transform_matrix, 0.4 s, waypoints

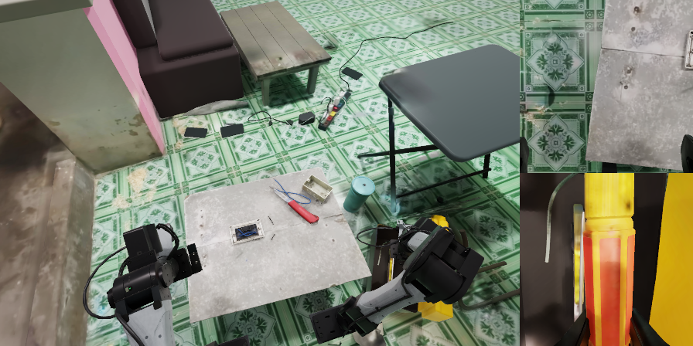R 126 -528 -64, -9 -38 -92, -44 -81 38, 23. L 251 234 222, 34 2 -94, 8 -100 0, 98. Camera 77 51 893, 49 -13 -86, -26 -96 0
right matrix: 0.892 -0.444 -0.086 0.126 -0.442 -0.813 -0.379 -0.528 0.098 0.376 -0.921 -0.064; gripper: 0.023
left matrix: 0.938 0.082 0.337 0.251 0.079 -0.997 0.023 0.234 0.338 0.005 -0.941 0.222; gripper: 0.098

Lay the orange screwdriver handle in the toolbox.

right matrix: 0.849 -0.505 -0.151 0.097 -0.523 -0.767 -0.372 -0.532 0.072 0.395 -0.916 -0.153; gripper: 0.000
left matrix: 0.938 0.083 0.336 0.251 0.080 -0.997 0.024 0.234 0.337 0.005 -0.942 0.222
